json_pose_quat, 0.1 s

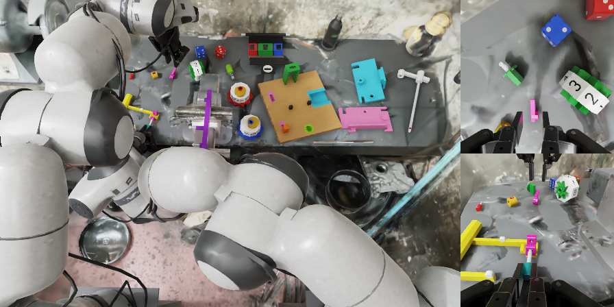R 531 259 20, 84 -22 -50, -25 -97 2, 13. L 759 190 69, 0 1 -100, -48 -88 0, 27. Camera 72 -2 922, 39 0 -92, 2 -100 1
{"right": {"position": [0.531, 0.259, 0.020], "rotation": [0.070, 0.859, -0.105, 0.497], "gripper": 0.013}, "left": {"position": [0.759, 0.190, 0.069], "rotation": [0.003, -0.969, 0.247, 0.003], "gripper": 0.027}}

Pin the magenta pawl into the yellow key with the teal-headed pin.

{"right": {"gripper": 0.000}, "left": {"position": [0.762, 0.190, 0.051], "rotation": [0.004, -0.969, 0.246, -0.002]}}
